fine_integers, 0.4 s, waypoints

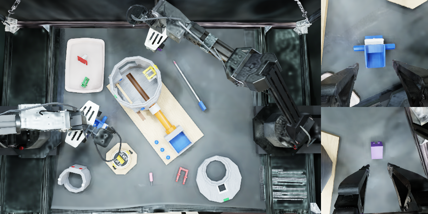R 335 -17 60, -2 -4 -100, 87 -49 0, 32. L 24 242 65, -4 -6 -100, -88 48 1, 61. Camera 7 6 846, 10 -2 -99, 0 -100 2
33490,-1724,5981,26943,15668,-572,3165,2421,24164,6534,15649,-26486,496,6121

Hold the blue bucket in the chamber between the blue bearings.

33693,-1125,6981,27146,15645,-52,3266,2421,24228,6518,15619,-26511,497,6220
